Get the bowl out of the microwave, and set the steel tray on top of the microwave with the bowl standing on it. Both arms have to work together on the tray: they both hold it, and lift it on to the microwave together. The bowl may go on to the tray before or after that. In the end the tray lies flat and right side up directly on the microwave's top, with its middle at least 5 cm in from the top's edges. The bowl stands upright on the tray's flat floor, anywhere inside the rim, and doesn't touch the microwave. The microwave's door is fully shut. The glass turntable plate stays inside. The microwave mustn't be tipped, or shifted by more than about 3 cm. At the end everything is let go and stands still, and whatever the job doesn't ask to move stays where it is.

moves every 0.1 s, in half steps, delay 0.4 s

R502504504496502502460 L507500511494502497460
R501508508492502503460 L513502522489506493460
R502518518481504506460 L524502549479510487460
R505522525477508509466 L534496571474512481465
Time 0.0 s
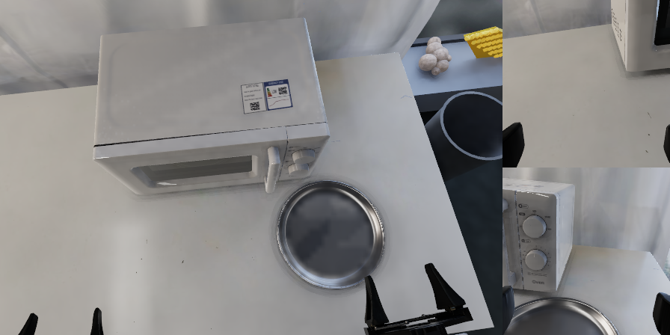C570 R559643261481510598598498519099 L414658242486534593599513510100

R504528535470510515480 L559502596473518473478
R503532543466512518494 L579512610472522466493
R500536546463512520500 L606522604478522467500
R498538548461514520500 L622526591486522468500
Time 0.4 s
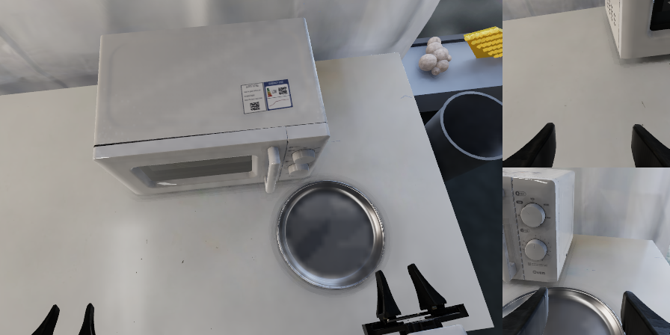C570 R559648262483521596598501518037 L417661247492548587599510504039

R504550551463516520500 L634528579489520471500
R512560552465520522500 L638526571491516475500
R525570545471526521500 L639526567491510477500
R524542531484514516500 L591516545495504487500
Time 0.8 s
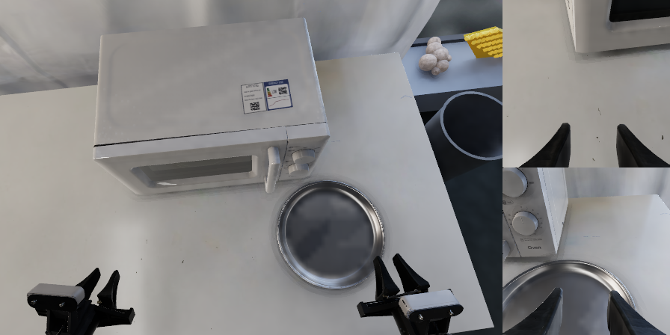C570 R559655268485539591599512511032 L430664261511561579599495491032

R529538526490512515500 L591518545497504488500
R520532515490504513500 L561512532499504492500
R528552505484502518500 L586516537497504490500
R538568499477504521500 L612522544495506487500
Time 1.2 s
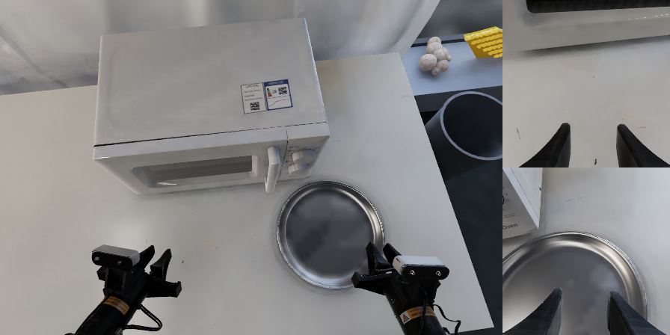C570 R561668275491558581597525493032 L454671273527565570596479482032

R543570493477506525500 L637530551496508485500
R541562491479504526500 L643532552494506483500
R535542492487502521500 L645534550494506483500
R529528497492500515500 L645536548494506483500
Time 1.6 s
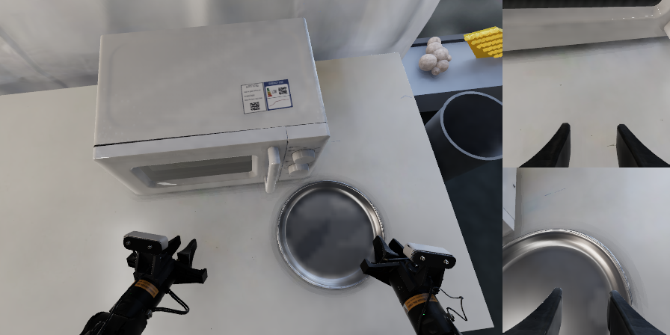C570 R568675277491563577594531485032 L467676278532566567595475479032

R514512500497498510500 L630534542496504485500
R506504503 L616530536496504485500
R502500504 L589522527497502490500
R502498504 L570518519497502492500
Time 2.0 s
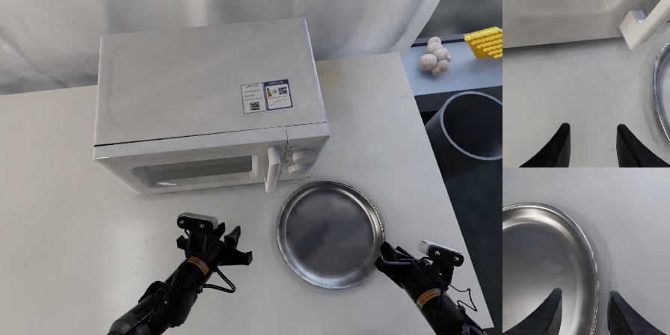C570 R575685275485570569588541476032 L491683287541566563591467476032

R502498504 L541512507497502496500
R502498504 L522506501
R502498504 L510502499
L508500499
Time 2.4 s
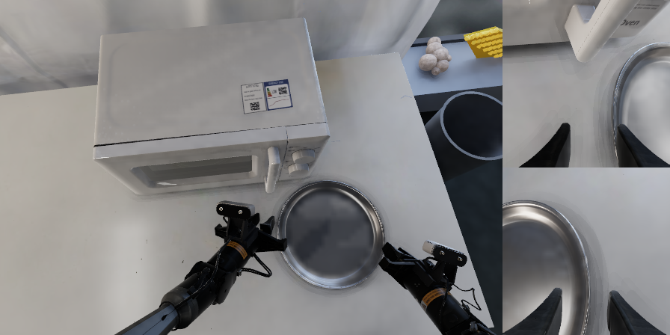C570 R575685274484571569587543476032 L505687292545565561589461476032

L508500499
L508502499
L506500499
L504500498
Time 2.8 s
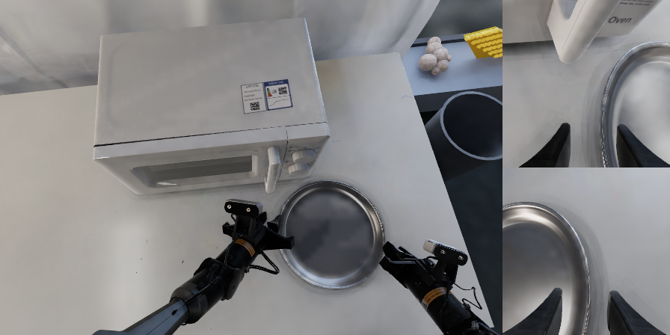C570 R576685275483570569587543477032 L508688292546565561588460475032

hold
hold
hold
hold
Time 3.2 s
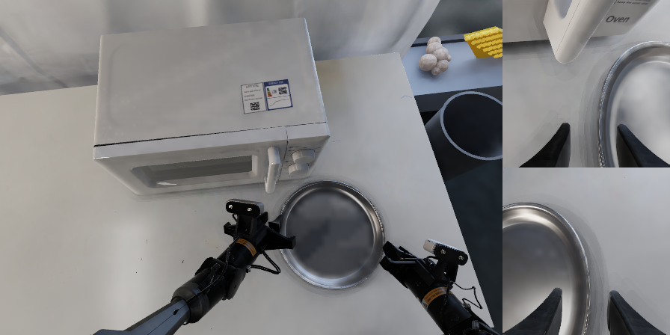C570 R576685275483570569587543477032 L509688292546565560588460475032

R496508502 L506506499
R494516503 L514514500
R487528508 L524526501
R482538512 L530534504
R483536508 L526530505
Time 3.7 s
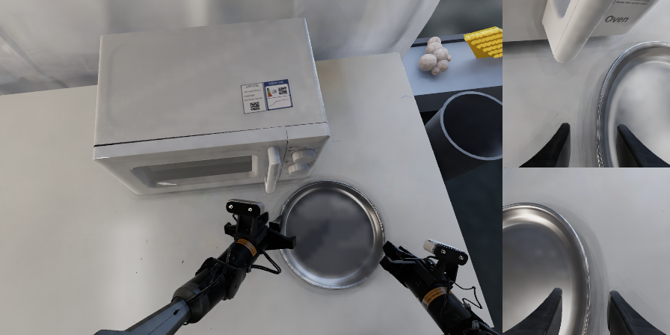C570 R576685275483570569587543477032 L510688292546565560588459476032

R487528505 L517522506
R490518501 L509510507
R490514499 L505512505
R492508497 L502512502
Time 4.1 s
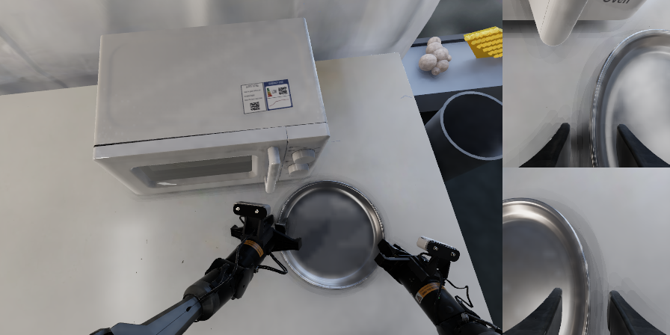C570 R574691277483570569587544477032 L514694292546566559588459477032

R493506493 L498510500
R493504493 L496512498
R493504493 L496512498
R493504491 L496512498
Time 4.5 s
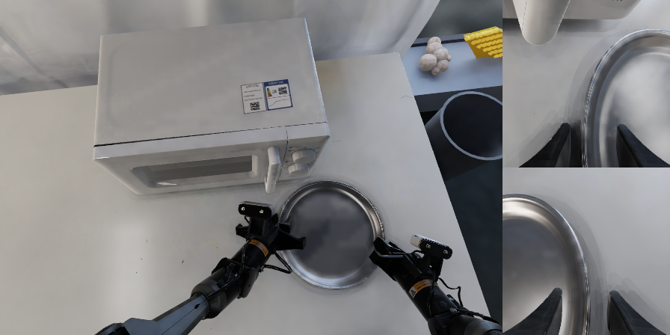C570 R573693279484570570587543477032 L516694293547564560588459476032

R495504491 L496512498
R495502493 L496512498
R497502496 L496510498
R498500498 L496510498
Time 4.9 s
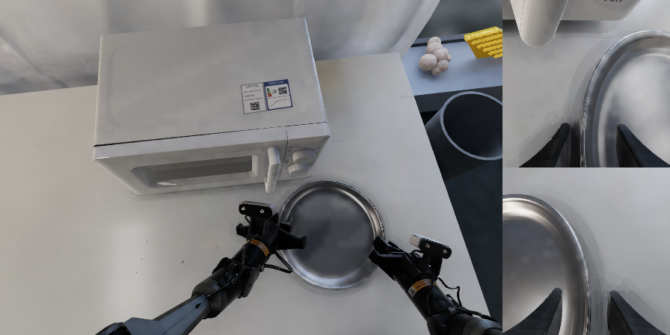C570 R573693279484570570587543477032 L516694293547564561588459476032

L496510498
L496508498
L496508498
R498502502500500500469 L496506498498500502469
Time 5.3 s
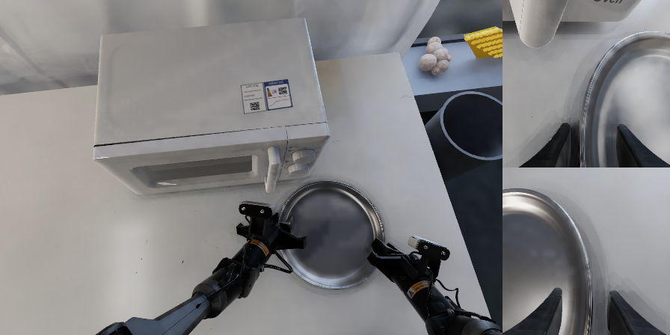C570 R573693278483570569587543477032 L516694293547564561588459476032

R496506502500500500469 L498506496498500502469
R498504502500500500484 L500502498500500500484
R496502500500498500494 L505498495502504502491
R494498497498498500494 L503494492502504502491
R491494495498500500494 L501488492502506502491
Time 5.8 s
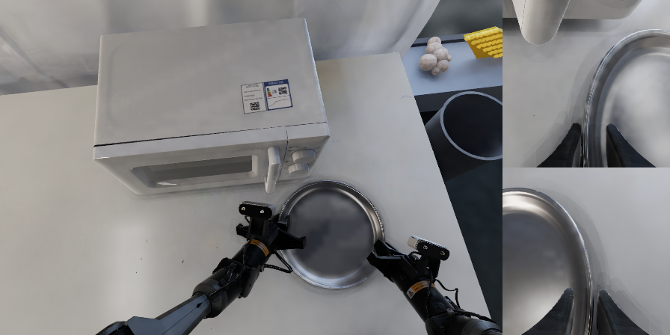C570 R573693278484570569587543476007 L515696294546564561588458478010

R485486490 L493480491502508502491
R478480485500504500494 L487474488502510502491
R470468480500506500494 L481456488504512502491
R466456478504506500494 L479440489506514503491
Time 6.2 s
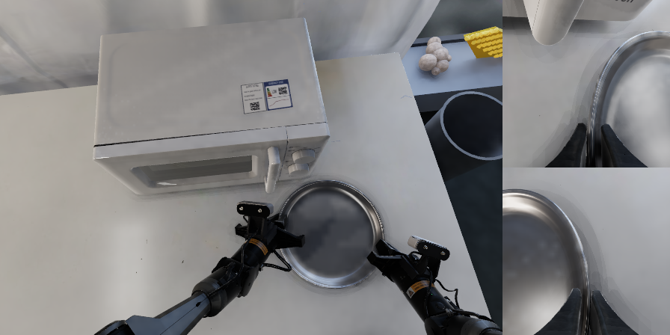C570 R573693278485570569587542476007 L515696294546564561588457479010

R472456482504506500494 L483438494508514503491
R477462489504506500494 L489444495510514503491
R486474498 L496456498510510501491
R494484503 L502466500510508501491
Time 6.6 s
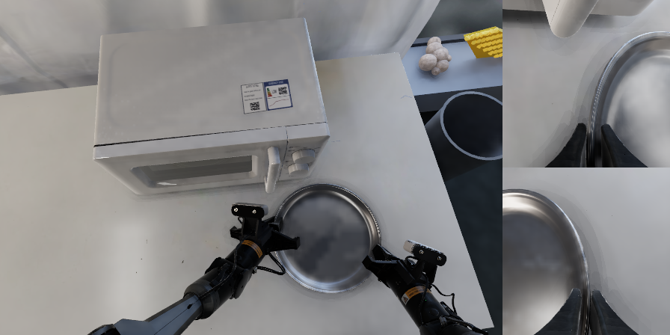C570 R568690274487572568587542473007 L511693291547566558588457478010

R499488506 L506470503510508501491
R501490508 L508470503510508501491
R501490510 L508470503510508501491
R501488510 L507470505510508501491
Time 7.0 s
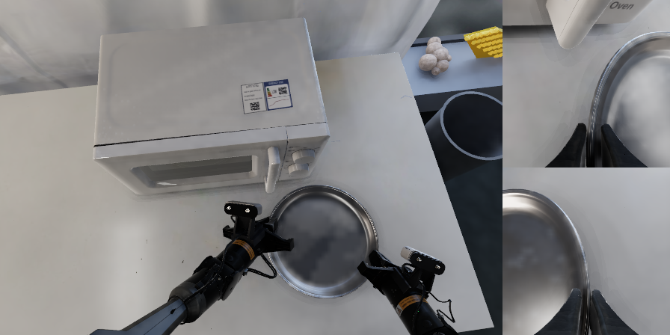C570 R565686271488572568586542471007 L509689290548567557587457477010

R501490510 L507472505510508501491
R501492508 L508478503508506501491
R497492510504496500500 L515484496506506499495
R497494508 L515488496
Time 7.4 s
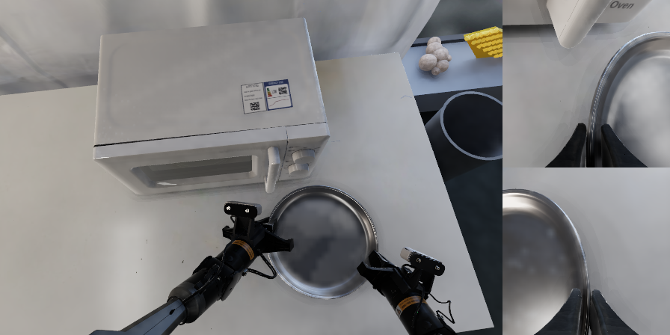C570 R565686271488572569586542470007 L508689290548567557587457476010

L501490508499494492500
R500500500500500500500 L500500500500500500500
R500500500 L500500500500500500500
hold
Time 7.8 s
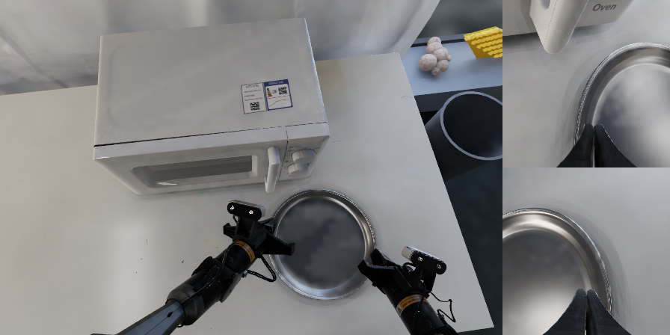C570 R565684272488570570586542473000 L510687289550566556587462468000

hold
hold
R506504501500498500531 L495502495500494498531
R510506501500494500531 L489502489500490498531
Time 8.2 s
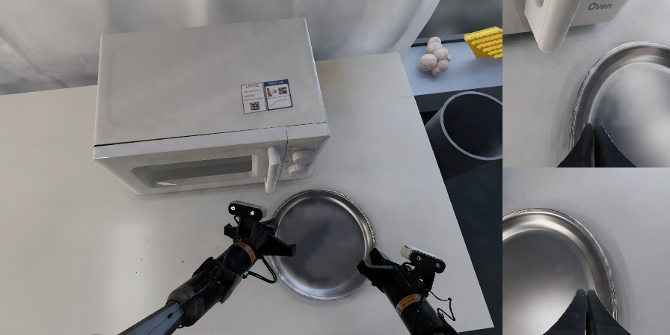C570 R565684272487570570586543473000 L510687289550566556587461468000

R516510502500488500520 L479506477500480498521
R518516502498482500500 L472510468498474496500
R511530505500476500500 L477524473500470496500
R503544508500474502500 L486536482500468496500
R495542509502480500500 L495538495500476498500
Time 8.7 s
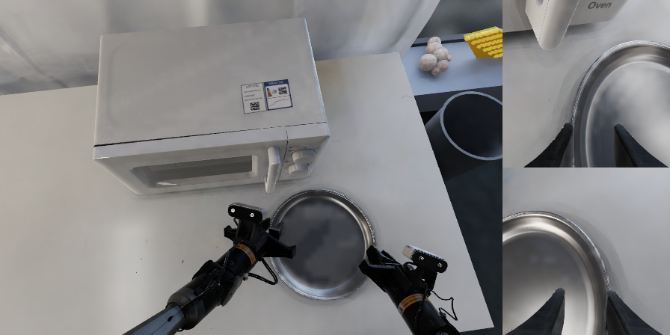C570 R567685273487570571587542475030 L509687287548566558587461471031

R491534511502488500500 L498544502498484500500
R493522507 L498538504498492502500
R495516505 L501526506
R496510503 L501514506
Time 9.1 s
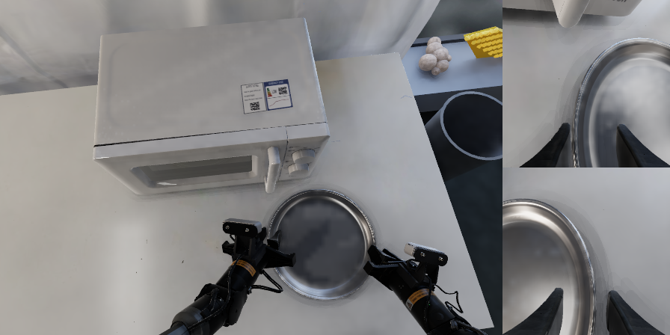C570 R567691274477570567589543486030 L508689283541564565590459484031

R496506500 L499510506
R498504500 L500508504
R498504498 L498508504
R496504498 L498508504
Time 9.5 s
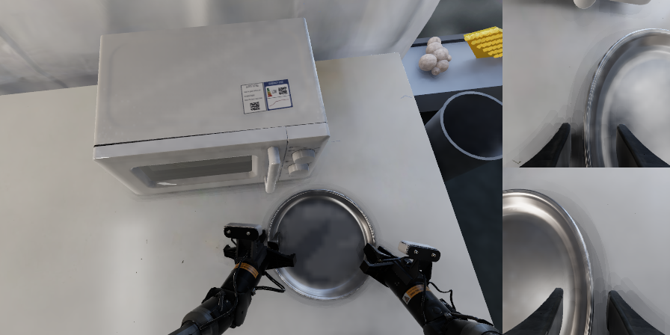C570 R567693276476570568590543488030 L508694284539565565590460485031

R496504498 L498508504
R498502498 L498506502
L498504502
hold
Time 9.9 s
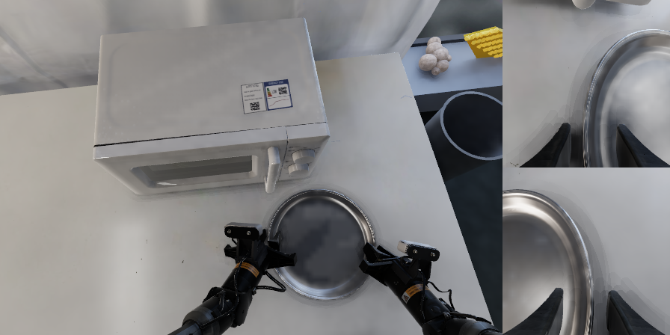C570 R567693276476569568590543488030 L508694284539565565590460485031

hold
hold
hold
R498504498500500500470 L500502500500500500469
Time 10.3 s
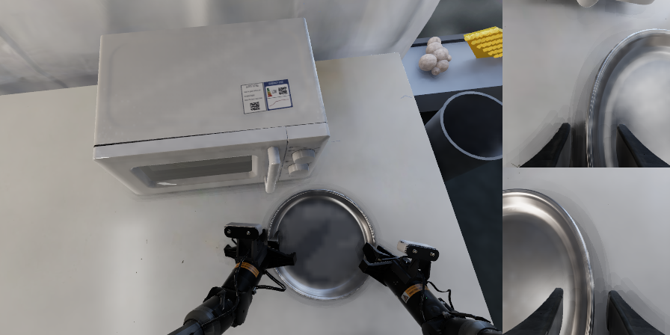C570 R567694276476570568590543488030 L508694284539565566591460486031

R498506498500500500470 L502504498500500500469
R498506498500500500485 L502504500500500500484
R498506498500500500493 L504502497502502500493
R498504496498498498493 L504502497502502502493
R498504496498498498493 L505502495502504502493
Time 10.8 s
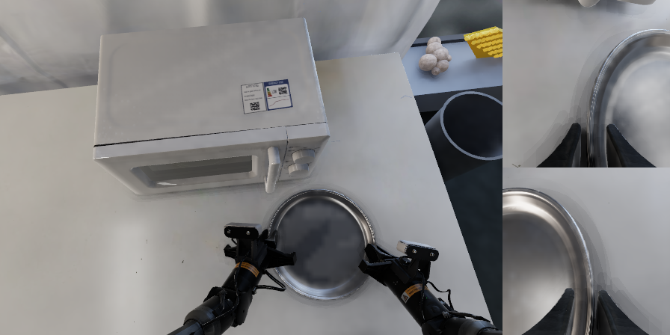C570 R567694276476569568589543487008 L508695284538565566590459488009

R499506494 L505502495
R499506494 L505502495
R499504494 L505502495
R498504496 L505502495
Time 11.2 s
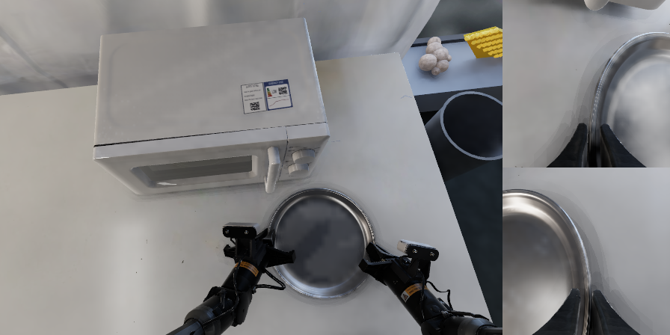C570 R567694276476569569589544487008 L508695285538564567590458489008

R498504496 L505502495
R500504496 L505502495
R498500496 L502498496
R498496496498500498493 L502494498
R495488495498504500493 L500486502500508502493
R493482495498506500493 L497478506500510502493
R487470492500510500493 L493464511500514502493
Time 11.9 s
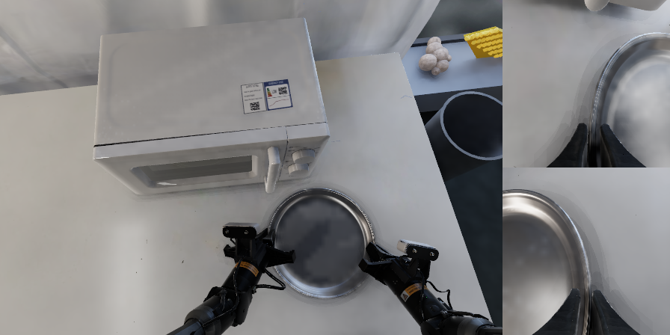C570 R567694276476569569589543487008 L508695285538564567590458489008

R483458492502512500493 L490450515502518502493
R483458490502512500493 L492448513504516502493
R485464490502510502493 L493450509504514502493
R489472493502506500493 L495458505502512502493
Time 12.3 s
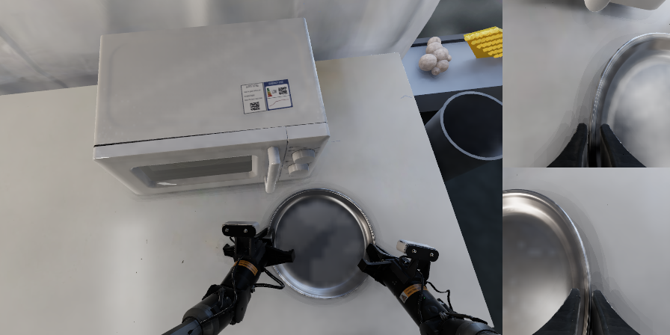C570 R566692275479570568589542484008 L507694285540565565590458488009

R491476495 L497464506502510500493
R494482499 L500470504504508500493
R498486504 L502474504504506500493
R497490506 L502478504504504500493
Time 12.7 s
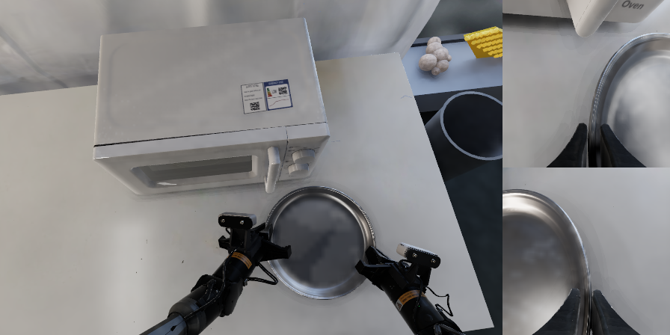C570 R564687273484571569588542477008 L506688287543566562589458482009

R497490508 L502478504
R497490508 L502478504504504500493
R497490508 L502478504504504500493
R499490508 L502482504
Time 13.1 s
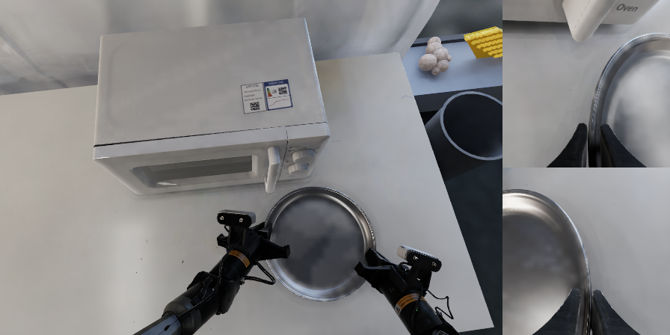C570 R564686272485571569587542476008 L505687287544566561589458481009

R499492506 L504484502
R499494506 L504488502
R499496506 L504492502
R502498504 L504494500
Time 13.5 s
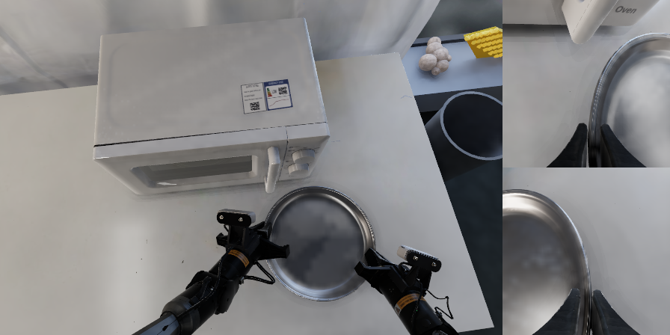C570 R563686272484571569587543476008 L505686287545566561589459480009

L504496500
L504498498
hold
hold
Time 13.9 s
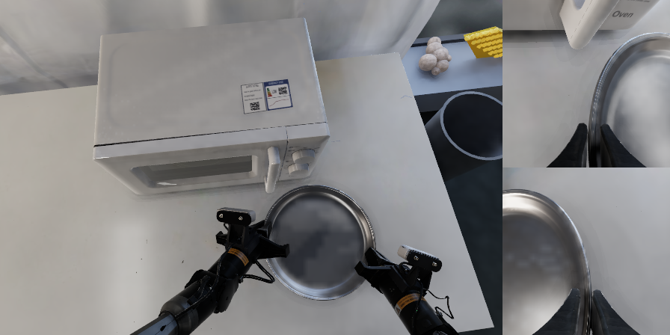C570 R563685272484570570587543476008 L505685288545565561589459479009

hold
hold
R497492496500502500493 L500494500500502500493
R493484491500506500493 L498490500500506500493
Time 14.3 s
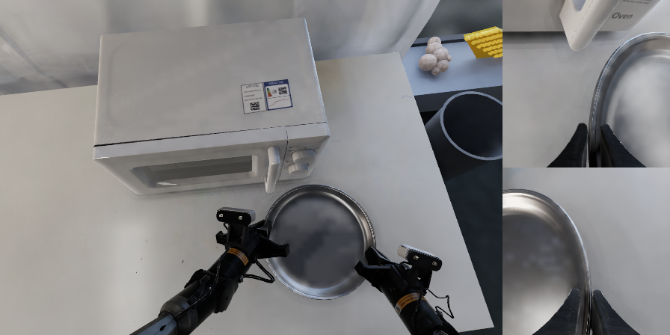C570 R563685273484570570587543477008 L505685288545565561589459479009

R490472483498510502493 L496478500500508500493
R487466476498512502493 L494468497500510500493
R487462470498514504493 L495460493500512500493
R486458468498514504493 L495456489500512500493
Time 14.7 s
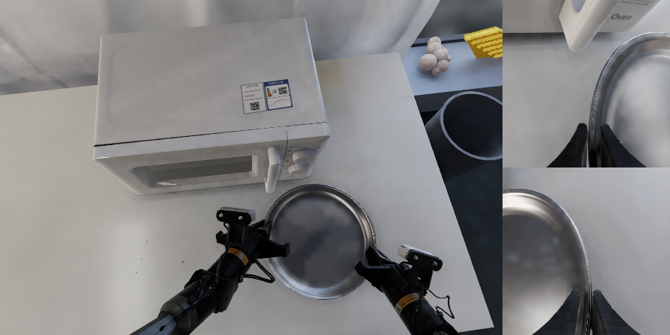C570 R563684273485569570588542477008 L505684288545565561588459478009

R488448466498512504493 L495446487500510500493
R488438468498510502493 L496434485500510500493
R487412470496508503493 L492408483500506500493
R485386476498506504493 L488386480
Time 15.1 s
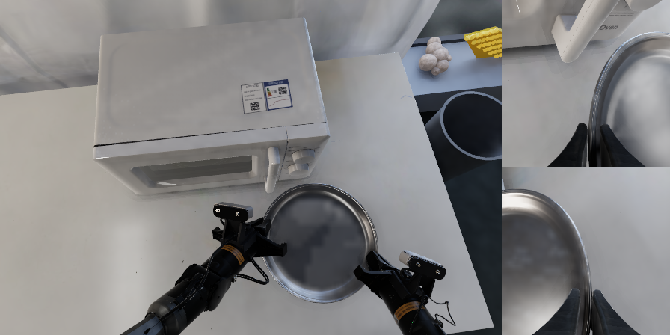C570 R561677269490569571586542472008 L504678288549565558587459473008

R482368482496500503493 L485368478500498500493
R482362486495496505493 L481360476500494502493
R477362493496490503493 L475362477498490502493
R472366497493488505493 L470368478498486502493
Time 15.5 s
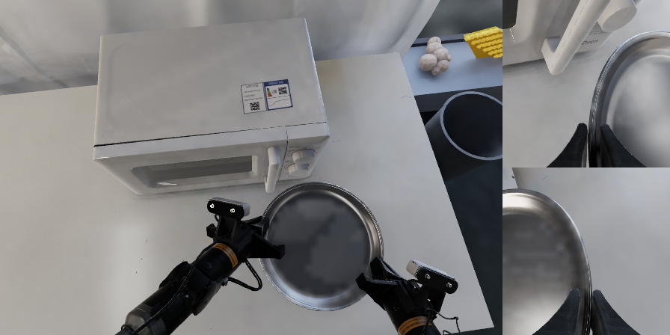C570 R559662265492568573586542470008 L502663286552565556585458470008

R463380526494484503493 L460382499498482502493
R451392553494480503493 L449396520498480502493
R441424586491478505493 L441428553496480502493
R437450607491478505493 L439454575496480502493
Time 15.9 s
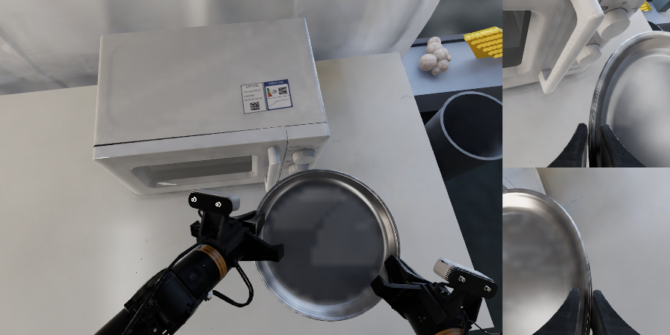C570 R556636265489567573587542475008 L498636283549564559587458473008

R435476623491480505493 L440482594496480502493
R436492631491482505493 L445498606498482502493
R440504634491484505493 L448512613498484502493
R439512636493484505493 L450520617498484502493
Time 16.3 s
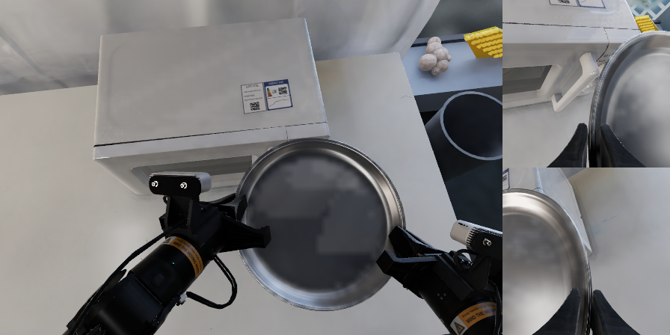C570 R548618278480567571590542486008 L489618289541564565589458484008

R441522636491484505493 L452528617498486502493
R441524634493486507492 L454530617498486500493
R441530634493486507492 L454536617500488500493
R442532632493486507492 L454540615500488500493
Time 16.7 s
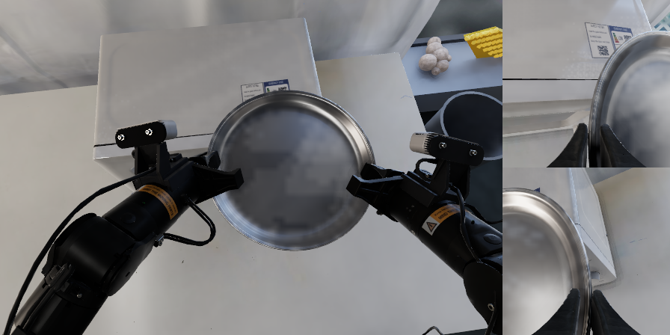C570 R539616302473569567591540495008 L479617306533564569591458495008

R442534630493486507492 L454542615500488500493
R442534628493486507492 L456544614500488502493
R449534607493488507492 L464544598498490502493
R457532586491490507492 L468542583498492502493
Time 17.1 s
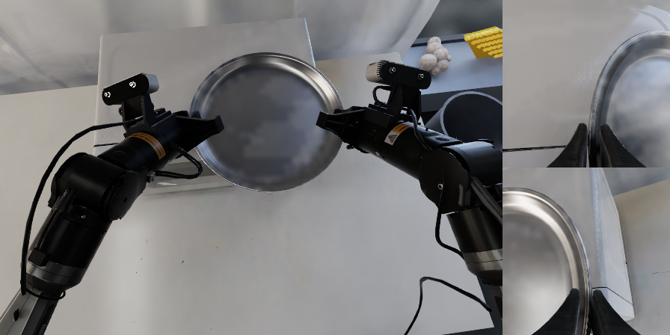C570 R530620327467570564592540504008 L470620325526565572591458504008

R465528558491494507492 L479538560
R471524539491496505492 L485534544498496500493
R480520516491498505492 L491532527
R486520502493500505492 L496530516
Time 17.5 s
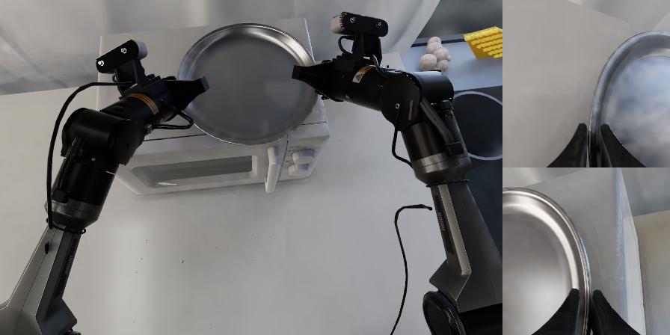C570 R523626349462570561591540511008 L463626341520565574590459511008

R489516495493500507492 L499528510
R489514493493502505492 L499526510
R489508493495502505492 L501520510
R489504491495502507492 L499514508
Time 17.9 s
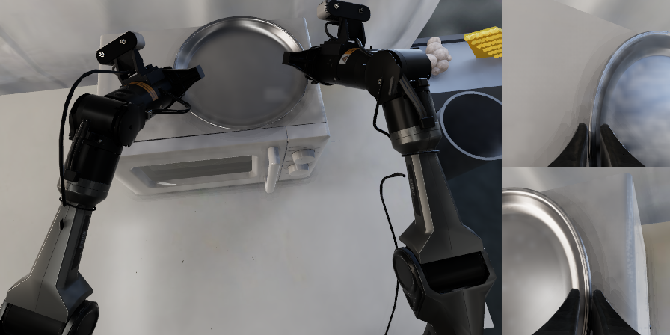C570 R520629355460570559591540513008 L461629346519565574590459514008

R489502491495502507492 L499512508
R489502491495502505492 L499512508
R489502491495502505492 L499512508
R487500490495502507492 L497512506
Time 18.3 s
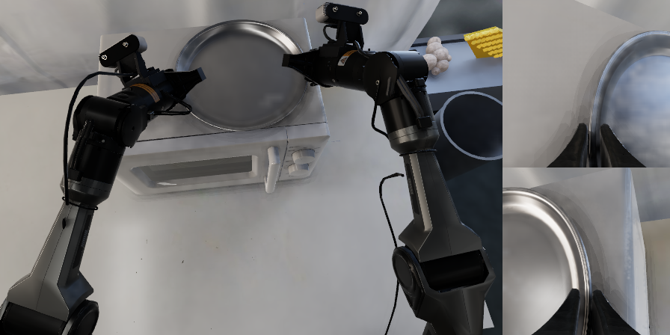C570 R521631355460571559591540513008 L461631346519566573590459514008

R487500490493502505492 L498510504
R489500491493500505492 L498510504
R489500491495500505492 L498508502
R491500491 L498508502
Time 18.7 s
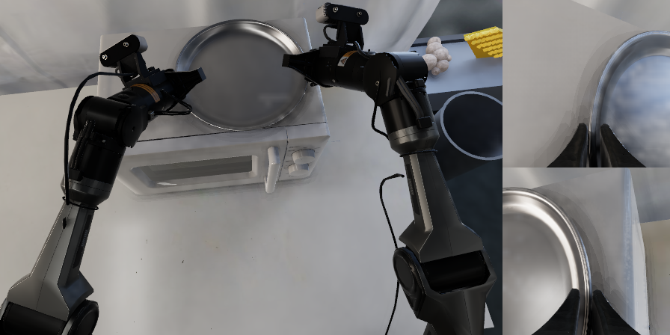C570 R521631356461570559591540513009 L461631347519565574590459514008

R491500493 L500508500
R491500493 L498508500
R493500495 L498508500
R493500495 L500506500
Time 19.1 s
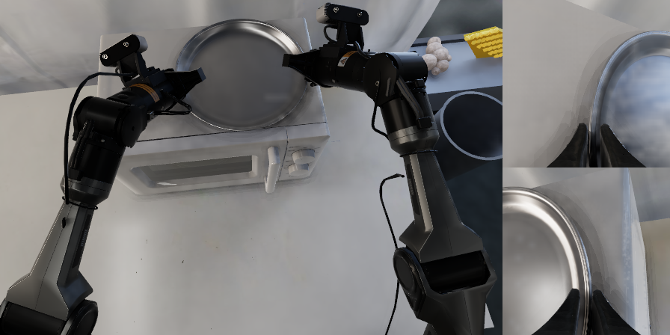C570 R521631355461570559591541512009 L461631347519564574590459512008

R493500495 L500506500
R495500495 L500506500
R495500495 L500506500
R494500497 L500506500
